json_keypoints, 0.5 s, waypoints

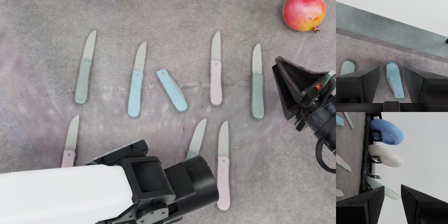R 337 -199 139, 83 56 -1, 1 1 100, 24. L 144 11 28, 15 5 -99, -29 96 1, 35. Camera 2 -15 723, 41 -2 -91, -1 -100 2
{"right": {"points": [237.2, -266.3, 141.1, 336.4, -199.3, 117.2, 337.0, -199.0, 161.6]}, "left": {"points": [125.6, 4.5, 146.9, 136.1, 37.1, 28.6, 152.0, -15.3, 28.3]}}

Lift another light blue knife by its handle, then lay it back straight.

{"right": {"points": [237.3, -266.3, 140.8, 336.5, -199.3, 116.3, 337.0, -199.1, 162.2]}, "left": {"points": [124.8, 4.8, 130.4, 135.7, 37.7, 12.3, 152.1, -15.2, 12.0]}}
